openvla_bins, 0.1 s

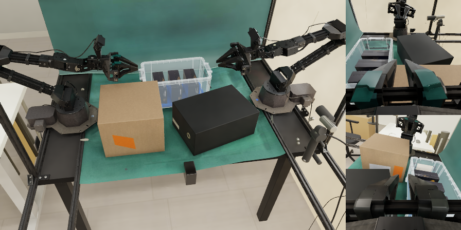R 198 -217 1175, -98 22 -4, -20 -79 59, 16. L -156 -191 1140, 98 0 18, 13 64 -75, 14. Camera 909, 0 -74 -68

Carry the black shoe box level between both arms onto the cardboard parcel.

132 133 127 129 132 118 0 134 131 126 128 121 140 0
